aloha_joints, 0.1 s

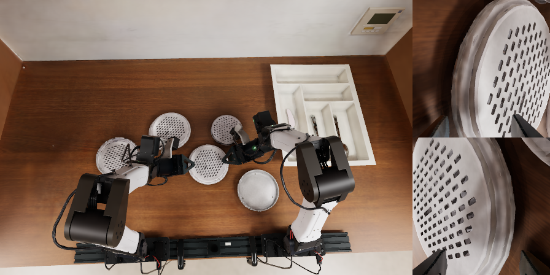R joints 11 115 59 -33 -47 -12, 292 -62 30, -13 73 -67, 34 -61 -72, 48. L joints -11 97 33 -1 41 -19, 274 87 31, 18 -72 -67, -7 -69 72, 41. Camera 35 45 931, 36 -3 -93, -3 -100 2
[-0.186, 1.691, 0.575, -0.013, 0.724, -0.335, 0.44, 0.200, 2.000, 1.025, -0.570, -0.825, -0.208, 0.51]

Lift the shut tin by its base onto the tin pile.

[-0.227, 1.697, 0.580, -0.024, 0.706, -0.336, 0.45, 0.227, 1.993, 1.022, -0.568, -0.814, -0.208, 0.50]
